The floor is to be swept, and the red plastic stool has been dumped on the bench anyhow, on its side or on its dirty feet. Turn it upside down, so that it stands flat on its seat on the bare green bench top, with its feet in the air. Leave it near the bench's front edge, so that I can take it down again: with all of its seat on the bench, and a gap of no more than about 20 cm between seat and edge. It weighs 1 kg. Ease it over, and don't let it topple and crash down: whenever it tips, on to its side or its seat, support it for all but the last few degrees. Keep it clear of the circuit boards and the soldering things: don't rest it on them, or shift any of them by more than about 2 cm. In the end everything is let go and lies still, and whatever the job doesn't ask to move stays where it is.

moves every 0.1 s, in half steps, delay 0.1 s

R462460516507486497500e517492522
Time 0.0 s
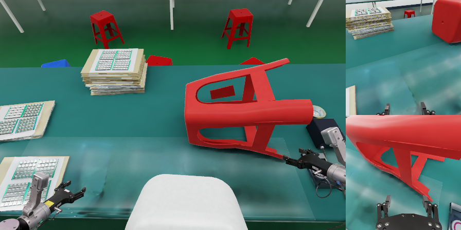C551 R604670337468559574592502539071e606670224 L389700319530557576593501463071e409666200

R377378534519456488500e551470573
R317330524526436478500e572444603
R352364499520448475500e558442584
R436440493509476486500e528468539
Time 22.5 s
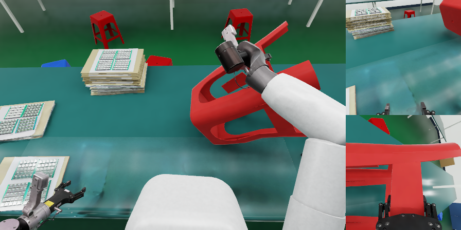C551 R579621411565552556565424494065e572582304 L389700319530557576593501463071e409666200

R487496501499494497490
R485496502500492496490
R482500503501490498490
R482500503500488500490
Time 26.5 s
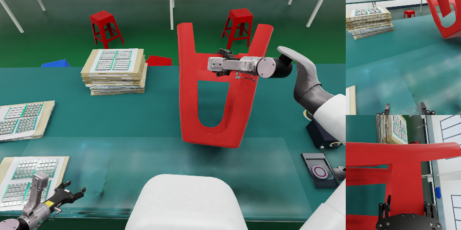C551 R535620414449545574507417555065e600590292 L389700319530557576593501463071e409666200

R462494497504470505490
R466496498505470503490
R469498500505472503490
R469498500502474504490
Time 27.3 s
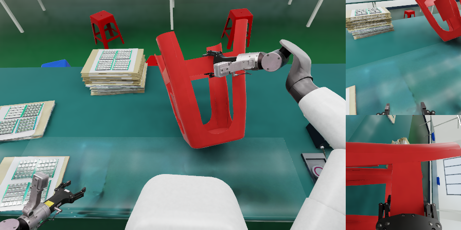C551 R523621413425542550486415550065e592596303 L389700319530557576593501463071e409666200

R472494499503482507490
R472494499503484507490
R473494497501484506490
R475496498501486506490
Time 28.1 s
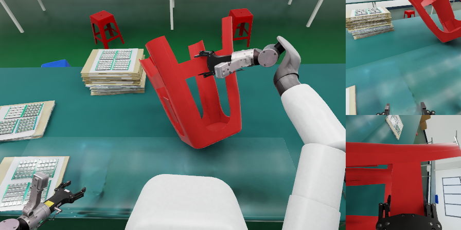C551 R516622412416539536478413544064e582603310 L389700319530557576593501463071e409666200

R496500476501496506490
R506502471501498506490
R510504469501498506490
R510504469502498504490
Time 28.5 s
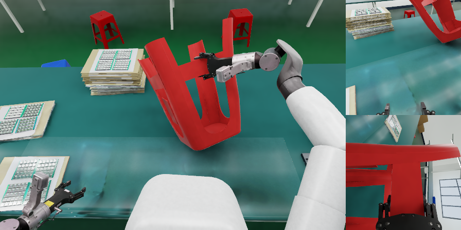C551 R516621409414536536479411541064e587601308 L389700319530557576593501463071e409666200

R509504468502498504490
R510506469502500504490
R510506469
R508506472501498503490
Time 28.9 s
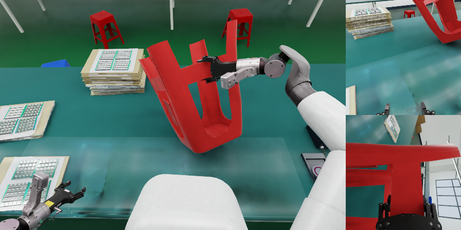C551 R519621403414534537481409538064e595600302 L389700319530557576593501463071e409666200

R508508472
R509508470502498504490
R510510469
R510510469501500503490
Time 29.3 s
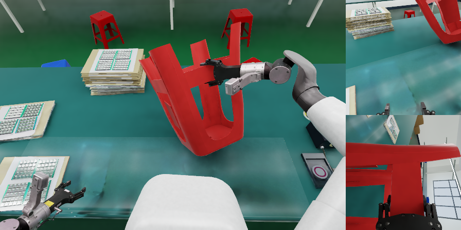C551 R521621399413532538482408535064e600600298 L389700319530557576593501463071e409666200

R510512469501498503490
R511512467501498503490
R511512467501498503490
R510514466501498503490
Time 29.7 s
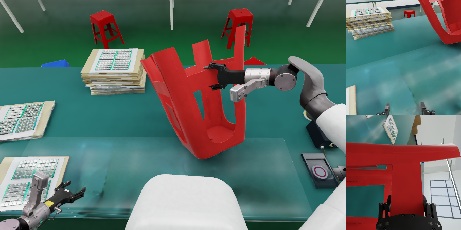C551 R524621393413529539484407532064e605600293 L389700319530557576593501463071e409666200

R505512477
R505514477499500502490
R506514471501500503490
R511516467501498503490
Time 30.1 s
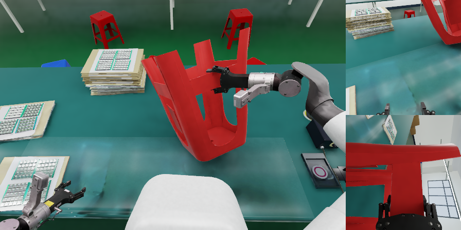C551 R526622389412527540485406530064e609601289 L389700319530557576593501463071e409666200

R510516466501498503490
R510516466501498503490
R510516466501498503490
R510516466501498503490
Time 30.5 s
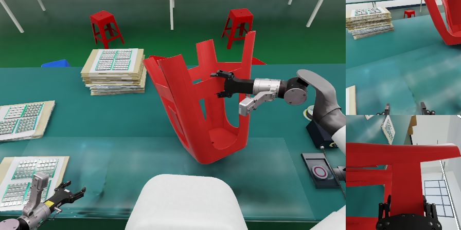C551 R529622384412523541487404526064e614603283 L389700319530557576593501463071e409666200

R509516468501498503490
R503516476
R503516476499498502490
R505518470502498501490
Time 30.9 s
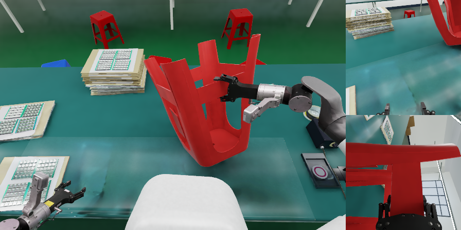C551 R531623380411521541488403523064e617606279 L389700319530557576593501463071e409666200

R510518466502498504490
R510518466502498504490
R510518466501500503490
R509516468501500503490
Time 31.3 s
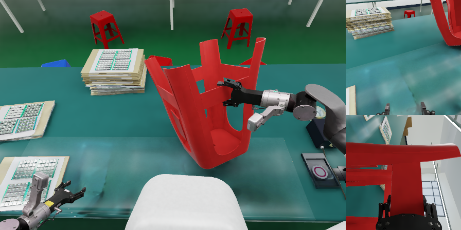C551 R533624375411517542490402519064e620609273 L389700319530557576593501463071e409666200

R509516468502498504490
R509516468502498504490
R505514477
R503516476499498502490
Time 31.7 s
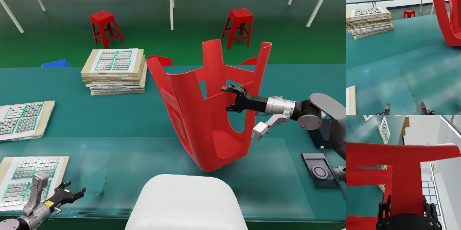C551 R536625370411514543492402516064e623612268 L389700319530557576593501463071e409666200

R505518470502498501490
R509518468502498504490
R510518469502498504490
R510518469502498504490
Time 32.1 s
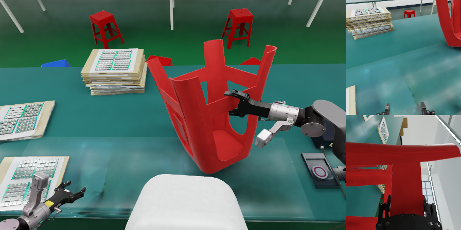C551 R538626365410511543493401512064e625615263 L389700319530557576593501463071e409666200

R509518468502498504490
R508518469501500503490
R508518469501500503490
R502514478
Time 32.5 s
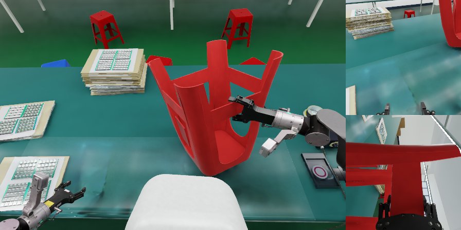C551 R540628360410508544495400508064e626619258 L389700319530557576593501463071e409666200

R504516479501498503490
R506518471502498504490
R509520470501500506490
R508520469502500504490
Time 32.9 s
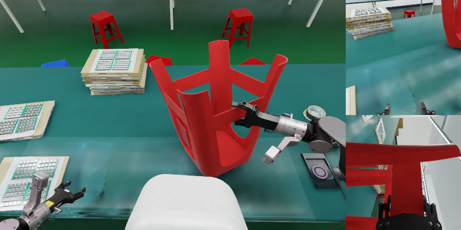C551 R542629356410505544497400504064e627621253 L389700319530557576593501463071e409666200

R508520469502498504490
R508518469502498504490
R508518469502498504490
R508518469502498504490
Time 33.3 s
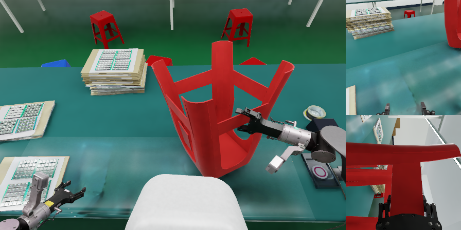C551 R545631351410501543499400499064e627625247 L389700319530557576593501463071e409666200

R504514479
R504516479500500504490
R503518473502500504490
R506520471502500504490
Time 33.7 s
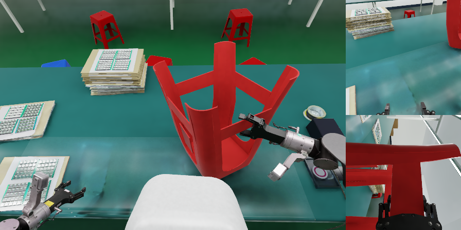C551 R547633347410498544501400496064e627627243 L389700319530557576593501463071e409666200

R506520471502498504490
R508520472502498504490
R506520471502500504490
R506518471502500504490
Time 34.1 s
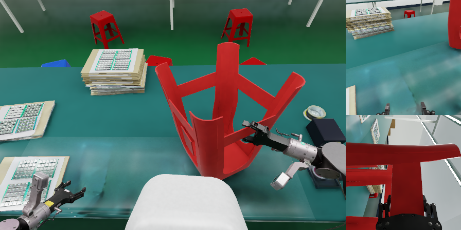C551 R549636342410494543503400492064e626630238 L389700319530557576593501463071e409666200

R508518472501500506490
R503514481
R503514481501498503490e499496487
R502518475503498502490e499494487
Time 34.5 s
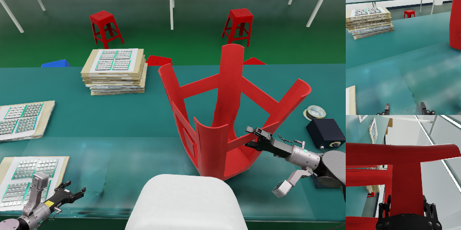C551 R551638338410491543505401488064e625632234 L389700319530557576593501463071e409666200

R505518477501500506490
R506516480
R503514481501498503490
R500514481501498503490
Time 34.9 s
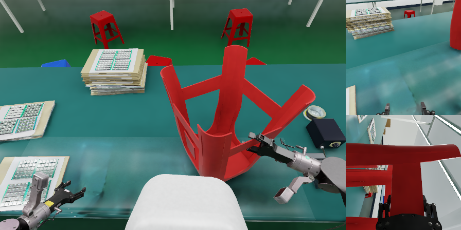C551 R553641335410488543506401485064e625632231 L389700319530557576593501463071e409666200

R502512485501500503490
R502512485
R501510487501500503490e499488494
R500510488e501486498
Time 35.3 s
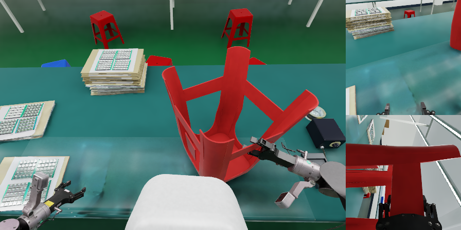C551 R554642332410486542507402483065e624633229 L389700319530557576593501463071e409666200

R499508490501500503490
R501508491
R501508491
R501506491
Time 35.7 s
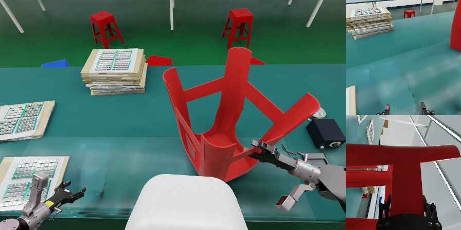C551 R554644330410485542508402481065e624631229 L389700319530557576593501463071e409666200

R501506491501500503490
R501508491
R501506491e501488498
R501506491e501486498
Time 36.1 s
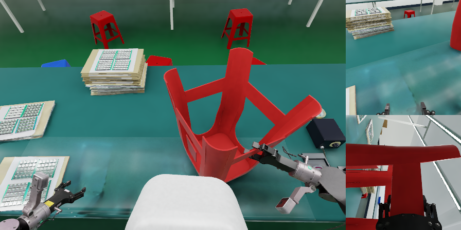C551 R555644329410484541509402480065e624631228 L389700319530557576593501463071e409666200

R498506492499500502490
R497506493
R498506492
R501508491501500503490
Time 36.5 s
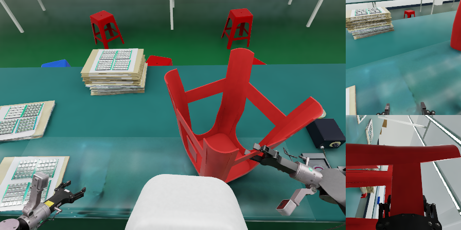C551 R555645328411483541509403479065e624630228 L389700319530557576593501463071e409666200

R501508491
R498504496
R497502498
R497502498
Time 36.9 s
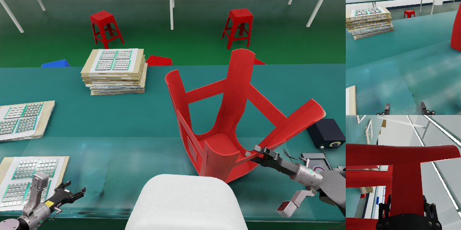C551 R556646327411482541509403478065e624630227 L389700319530557576593501463071e409666200

R497502498
R497502498
hold
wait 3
R499500497499500502514
